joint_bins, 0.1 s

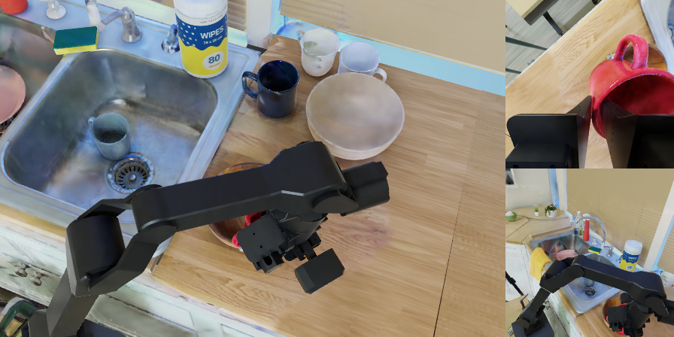R joints -50 119 109 -83 -9 169, 273 -277 154, 9 14 -99, 62 76 17, 7. Camera -33 -339 898, 47 18 -86, 36 -93 0

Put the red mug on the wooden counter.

117 138 138 131 128 129 0
